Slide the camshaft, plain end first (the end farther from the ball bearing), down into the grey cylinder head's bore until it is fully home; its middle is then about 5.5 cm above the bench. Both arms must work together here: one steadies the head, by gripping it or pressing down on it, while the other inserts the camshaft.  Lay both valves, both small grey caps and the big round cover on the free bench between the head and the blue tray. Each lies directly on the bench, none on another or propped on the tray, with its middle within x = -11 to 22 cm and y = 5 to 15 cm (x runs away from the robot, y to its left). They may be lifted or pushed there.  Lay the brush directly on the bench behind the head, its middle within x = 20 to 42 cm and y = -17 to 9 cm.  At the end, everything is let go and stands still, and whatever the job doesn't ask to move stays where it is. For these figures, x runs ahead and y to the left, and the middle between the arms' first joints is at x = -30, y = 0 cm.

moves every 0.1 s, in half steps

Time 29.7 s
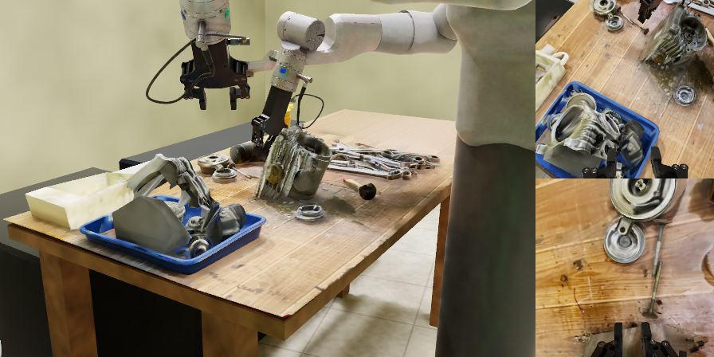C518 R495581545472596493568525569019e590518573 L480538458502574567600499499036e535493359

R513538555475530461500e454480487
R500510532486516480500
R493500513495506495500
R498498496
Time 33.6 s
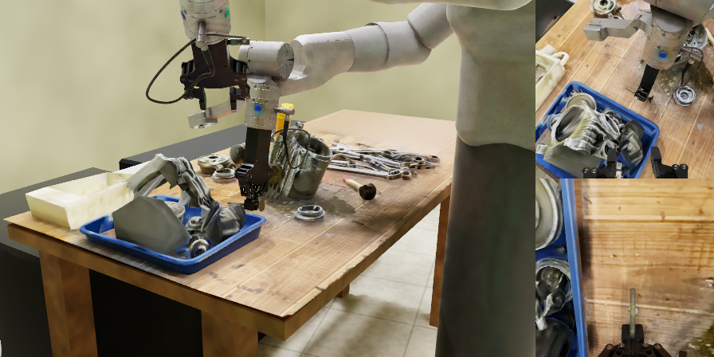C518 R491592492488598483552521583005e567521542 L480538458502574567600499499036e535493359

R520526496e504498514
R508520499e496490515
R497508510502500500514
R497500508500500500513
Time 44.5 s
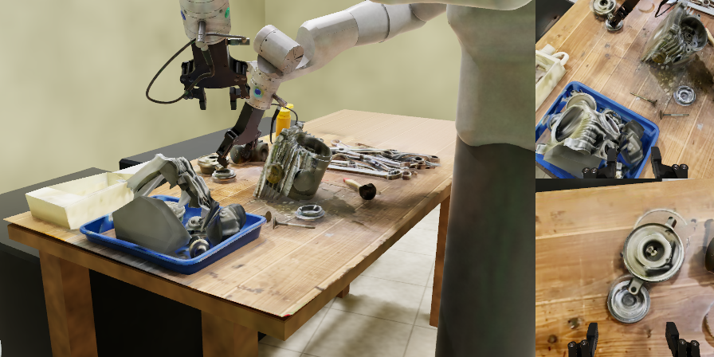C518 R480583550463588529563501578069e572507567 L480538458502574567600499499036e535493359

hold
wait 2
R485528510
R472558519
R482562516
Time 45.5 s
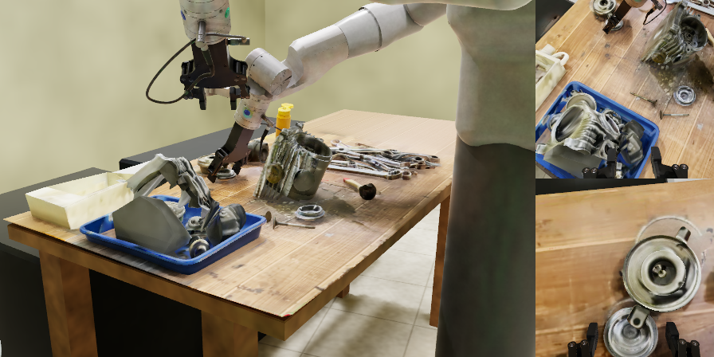C518 R474594554463588529563501577065e569509561 L480538458502574567600499499036e535493359

R502508498502500498470
R502504496500500498480
R502502498500500498486
R502502498500500498486
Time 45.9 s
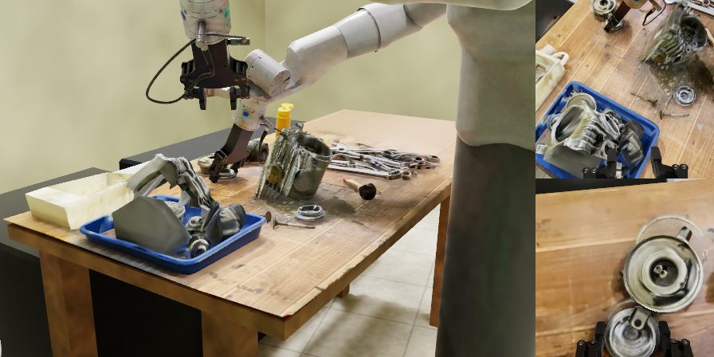C518 R474594554463588530563500577054e568510560 L480538458502574567600499499036e535493359

R504502498500500500486
R504502498
hold
hold
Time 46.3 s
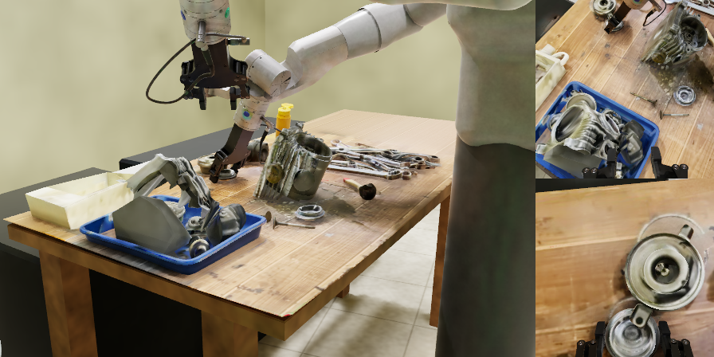C518 R474594554463588530563500578054e568510561 L480538458502574567600499499036e535493359

hold
R507502493
R514500484
R523498471
R528498464
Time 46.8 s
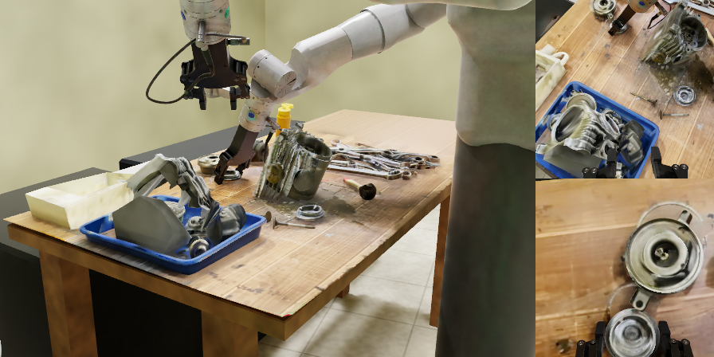C518 R477594551463588530564500577054e570510561 L480538458502574567600499499036e535493359

R515480456500488496490
R502464451501480492490
R487444425502466486490
R484438395501456478490
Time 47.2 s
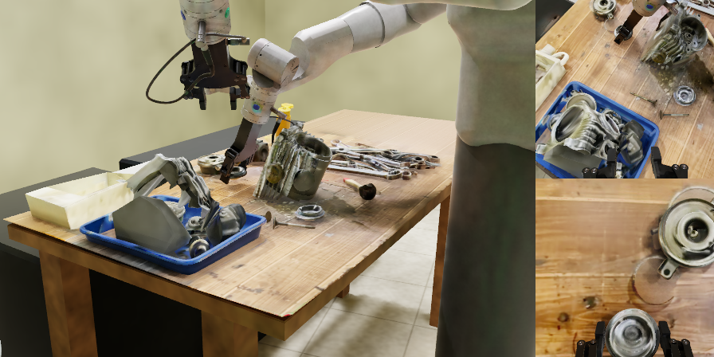C518 R480588538469592525548493587054e567508560 L480538458502574567600499499036e535493359

R491438376499452478490
R503444375498454480490
R521456375494454483490
R533462373492454487490
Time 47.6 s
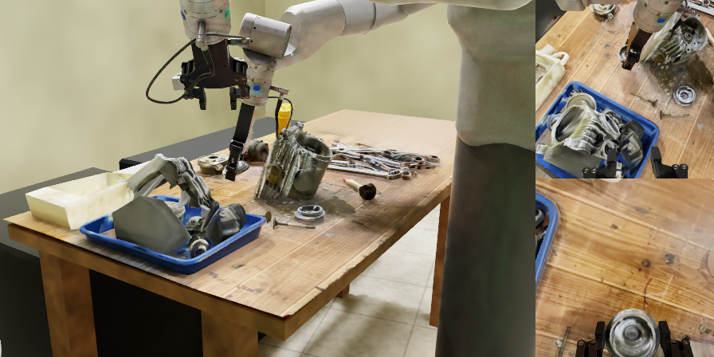C518 R483580514477596513516490598054e560502554 L480538458502574567600499499036e535493359

R552472381491454491490
R565478386489452495490
R580490396486452500490
R589500403484450504490e515500528
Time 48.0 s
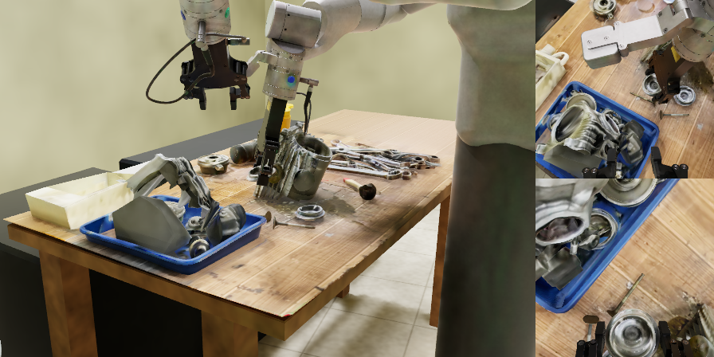C518 R497576491477597497482499598054e561503555 L480538458502574567600499499036e535493359

R603512421485448508490e529510543
R609516437486446514490
R620534458484446516490
R628546473484446518490
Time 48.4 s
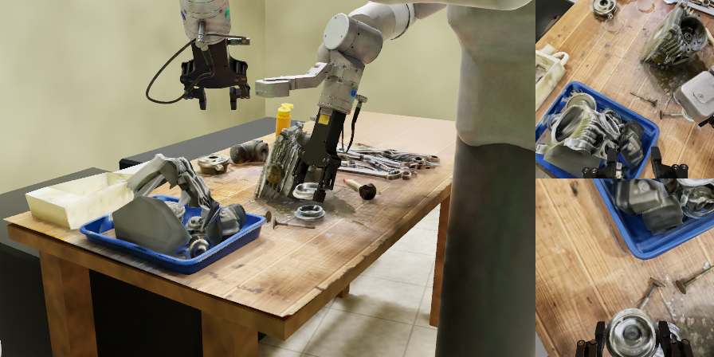C518 R518581479470593477445503583054e569506564 L480538458502574567600499499036e535493359

R615554499490452515490
R596556513491456513490
R561546519495470509490
R537536522498482504490
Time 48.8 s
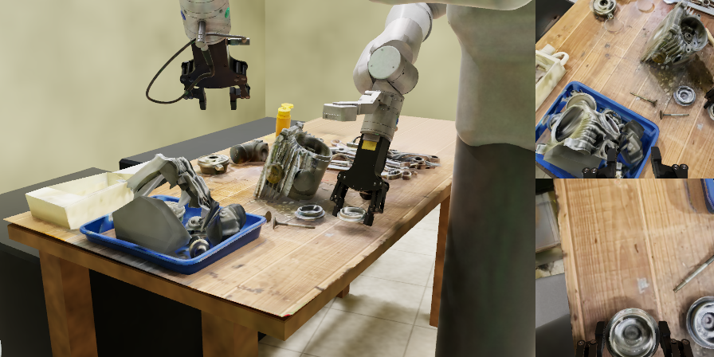C518 R534591481470588464424501565054e580507574 L480538458502574567600499499036e535493359

R513522511500492504490
R507518507e512510503
R500508500500500500514e510512501
R502504498498500498513
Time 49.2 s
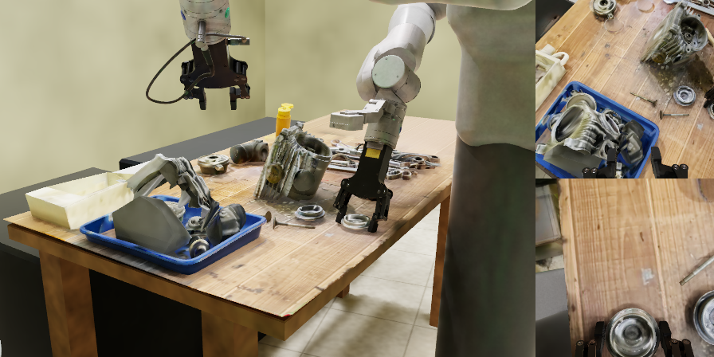C518 R536595482471588464423500563060e581508575 L480538458502574567600499499036e535493359

R498498498498500500510
hold
hold
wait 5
R505474505494510499500
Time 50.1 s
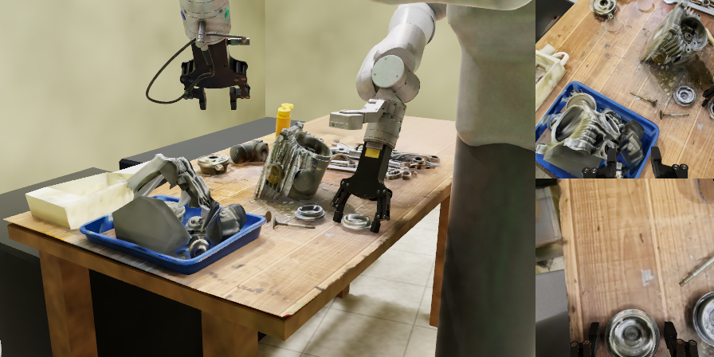C518 R536593482470588463424501564066e583508576 L480538458502574567600499499036e535493359

R507446511487520495500
R513440525471530491464
R514446537460536489464
R521466558461542478476
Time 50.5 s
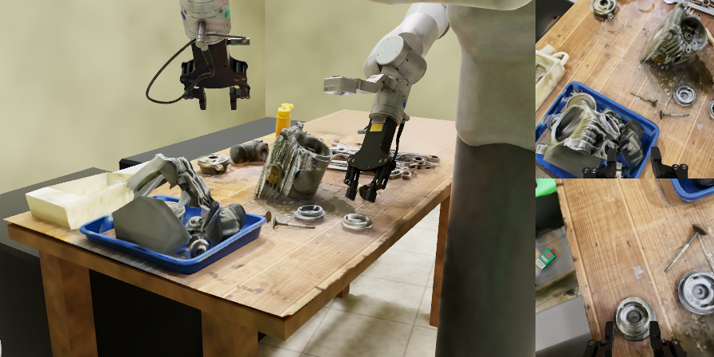C518 R538582486467580450440523576034e596505584 L480538458502574567600499499036e535493359

R523478562465544474494e607488538
R522490566476548471500e596494525
R524496564482550466500
R521496558488552467500
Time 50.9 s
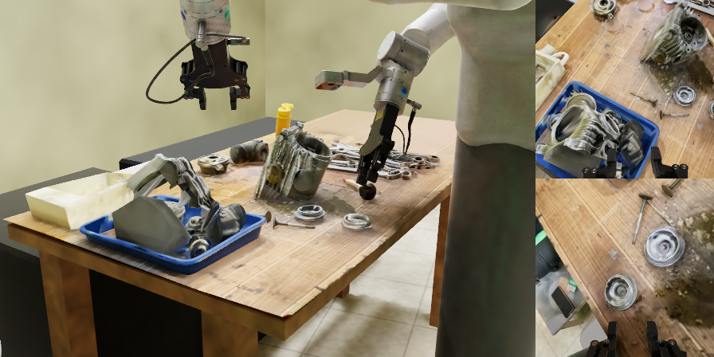C518 R542579498467579448476546585031e613503589 L480538458502574567600499499036e535493359

R517500560494554468500
R516500552498552470500
R514500553500552470500
R514500547501552472500
